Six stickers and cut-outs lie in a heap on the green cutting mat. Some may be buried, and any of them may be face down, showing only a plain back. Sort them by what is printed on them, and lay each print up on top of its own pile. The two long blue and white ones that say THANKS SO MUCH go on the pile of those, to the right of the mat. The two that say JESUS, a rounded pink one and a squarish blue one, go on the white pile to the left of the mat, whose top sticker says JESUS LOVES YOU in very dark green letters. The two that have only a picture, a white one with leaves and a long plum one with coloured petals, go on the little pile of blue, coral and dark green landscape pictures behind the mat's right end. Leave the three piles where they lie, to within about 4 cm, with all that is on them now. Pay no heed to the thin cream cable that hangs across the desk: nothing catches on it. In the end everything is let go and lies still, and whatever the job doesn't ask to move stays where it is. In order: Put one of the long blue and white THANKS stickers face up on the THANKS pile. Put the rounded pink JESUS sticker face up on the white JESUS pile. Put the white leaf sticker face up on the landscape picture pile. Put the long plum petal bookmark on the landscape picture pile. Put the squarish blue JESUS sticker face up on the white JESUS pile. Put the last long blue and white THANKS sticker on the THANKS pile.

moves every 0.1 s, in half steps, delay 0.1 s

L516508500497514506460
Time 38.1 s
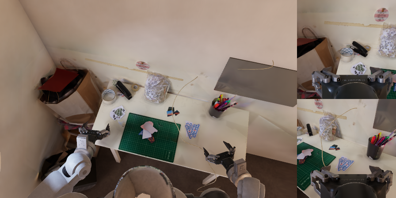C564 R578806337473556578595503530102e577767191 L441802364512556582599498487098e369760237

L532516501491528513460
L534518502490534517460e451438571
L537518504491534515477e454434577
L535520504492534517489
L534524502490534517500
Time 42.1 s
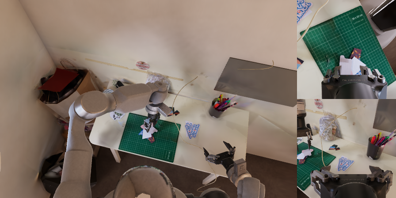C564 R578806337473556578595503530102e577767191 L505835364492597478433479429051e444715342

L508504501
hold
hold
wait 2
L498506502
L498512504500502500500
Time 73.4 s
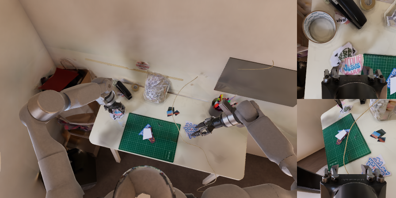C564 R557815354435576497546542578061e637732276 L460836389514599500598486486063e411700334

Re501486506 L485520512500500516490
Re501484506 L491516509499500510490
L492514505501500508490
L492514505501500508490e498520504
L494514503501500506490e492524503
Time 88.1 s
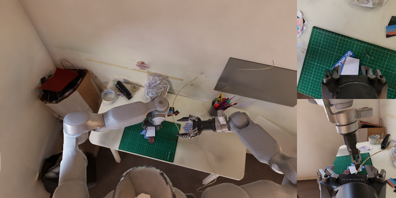C564 R535811358407535504513523597083e633740282 L505842366491600501599509506059e427748335

L500516496e504492504
L498510500
L500506502
L502506502
L502508500
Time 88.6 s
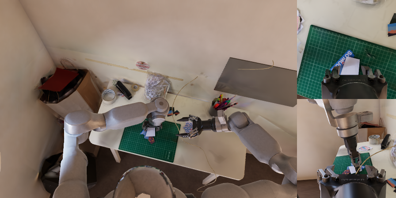C564 R535811358407535504513523597083e633740282 L505844366491600502599509506059e428748335

L502508498
L500510496
L502510496
L500500500
hold
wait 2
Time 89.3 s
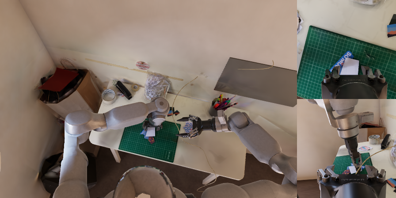C564 R535811358407535504513523597083e633740282 L505844366491600502599509506058e428748335

L500502500500500500491
L500502500500500500491
L500502500500500500493
hold
hold
hold
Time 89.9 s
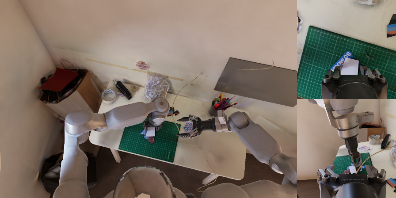C564 R535811358407535504513523597083e633740282 L505844366492600502599508506050e428748335

hold
L498502500500500500490
L498502498500500500490
L498502498500500502492
hold
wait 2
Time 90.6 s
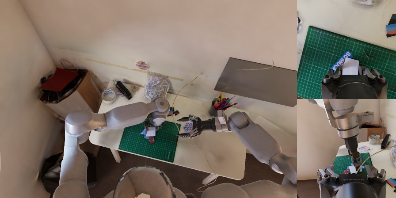C564 R535811358407535504513523597083e633740282 L506844366491600502599509506043e428748335

hold
L498502498500500500485
L498502498500500500485
L498502498500500500486
L498502498500500500486
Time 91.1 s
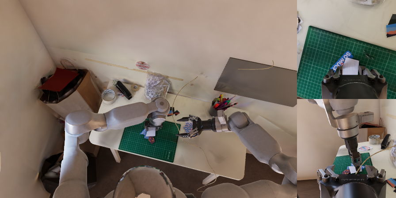C564 R534811358406535504512522597083e633741283 L505844366493600502600507506043e423747334

L498502498500500500486
hold
R494500501503498506500 L498480498501500488490
R486500499507496509500 L500458498502500476490
R482502500507496511500 L504448500502500466490
R484500500507496511500 L516448494502502460490
R484500502507496511500 L509458491502502460490
R484500502507496511500 L509466489502502460490
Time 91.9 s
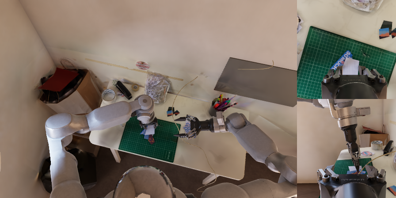C564 R530811358403525502506517598083e631745285 L505834366523597503597477506043e405748326

R482502502507498511500 L509468489502502460490e424532442
R484502500507498511500 L507468491502502460490e429536437
R482502500507496511500 L509468489502502460490
R482500502507496511500 L505468493502502462490
R480500502507496511500 L505470493502502462490
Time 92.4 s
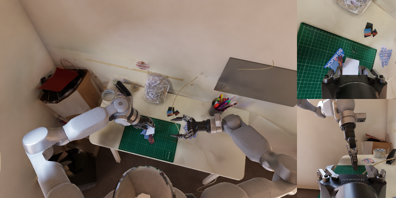C564 R526811358401517501502511599083e628750288 L505828364552585504585448504043e389752314

R482502500507496509500 L503472494502500460490
R480500500507496511500 L503472494502500460490
R478500502507496511500 L501474494500500462490
R476502502507498511500 L502474496500500462490e472498467
R476500500507498511500e478538502 L498476498502500462490e477494474
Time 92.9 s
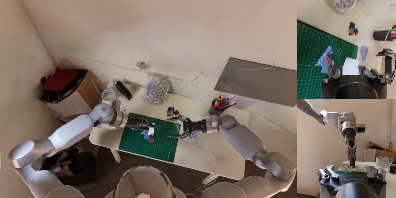C564 R521811359400507498498504600083e624756291 L506821363579561504561421503043e380755302

R474502499507496509500e478540500 L496478496502500462490
R472500501507496509500 L498480496500500462490
R472498501505498508500 L498480498500500462490
R474500501505498506500 L496480500502498464490
R476500500 L494484499500498464490
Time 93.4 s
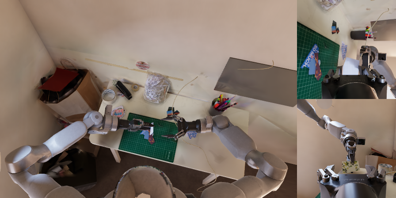C564 R513812358400500495495499600083e619763292 L506814361596527504527404501043e379757298

R478500500e487522493 L498482498500500462490e515514509
R480498500e489522489 L498480500500500462490e522514518
R480496498 L496482502502500464490
R474496499 L498490504502500478490
R472498497 L498502504
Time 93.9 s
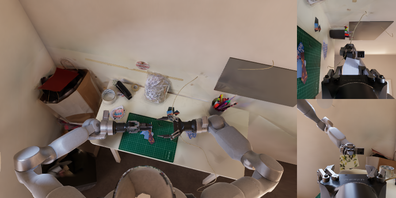C564 R509812359400501496495498600083e617766291 L505811359600500503500400501042e382760300

R471496495 L499494506e498474522
R481498494 L502492504e499468528
R485500495e491518491 L502494502
R486500497e489520491 L502494502
R484496498 L502492504
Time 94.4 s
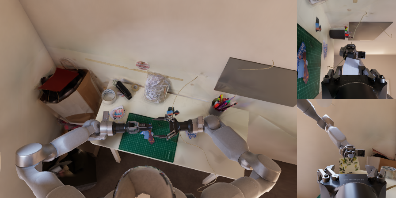C564 R504812358400500495495498600083e615769291 L505811360600500503500400501042e383758303

R486496497 L502494504e501470526
R490498499 L500494504e501464530
R492498499
R490498499
R492498497500500502460e493510495
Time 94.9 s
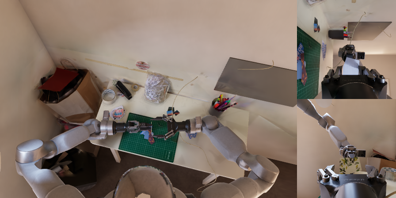C564 R502812358400500495495498600079e614770291 L505810360600500503500400501042e383755306

R496498496500500502460e495510492 Le499482514
R498500498500500502463 Le499482514
R500498500500500500483
R500500500500500500488
R500500500500500500488
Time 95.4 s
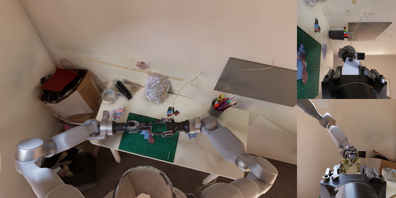C564 R501812358400499495495498600050e613771290 L505810360600500504500400500042e383754307

R500498500500500500488
hold
hold
hold
hold
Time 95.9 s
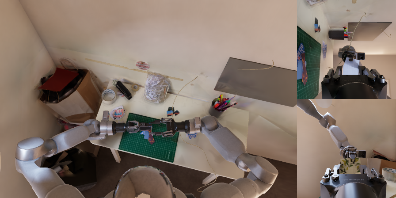C564 R501812358400500495495498600050e614771290 L505810360600500504500400500042e383753307

L502500498500500500515
L502500498500500500515
L500500500500500500512
L494504505
L494504505
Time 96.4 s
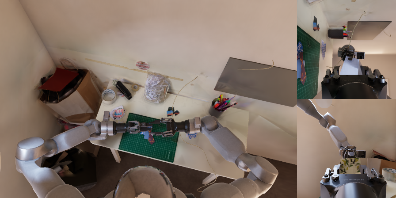C564 R501811358400499495495498600050e614771290 L506810360600499503499400501056e383753307

L496502502
hold
hold
hold
R525504505499500494490 L476500498500500502500
R552508513501500488490 L449500497502500504500
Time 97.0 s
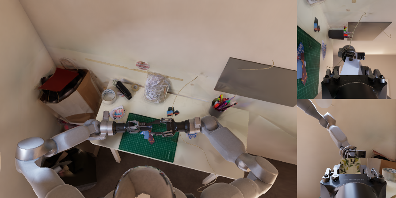C564 R502812357400500495495499600050e615770290 L504810360600500503500400500056e382752307

R559512526502502476490 L431502495509504511500
R548516537503502468490 L431500491516508516500
R527506527504500477490 L451494495513506511500e480454500
R523510526503500474490 L457496490514508515500e480448502
R527522529500500464490 L450504483521512524500
